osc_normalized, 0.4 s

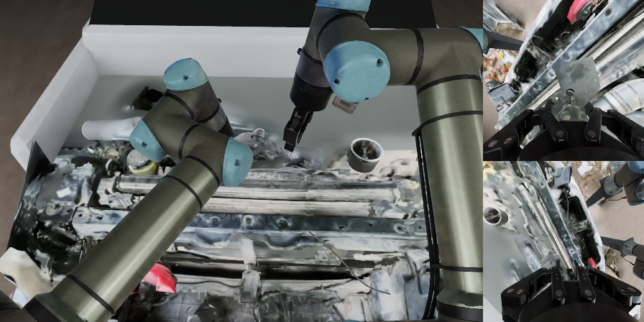R 586 -102 442, -1 14 -99, -90 43 7, 32. L 628 29 303, 10 -29 -95, 68 72 -15, 72. Camera 79 -9 953, 66 2 -75, 4 -100 0

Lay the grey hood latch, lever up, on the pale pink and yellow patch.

[0.000, 0.000, 0.000, 0.000, 0.000, 0.000, 0.27, -0.063, -0.287, -0.010, -0.021, -0.040, -0.249, 0.25]
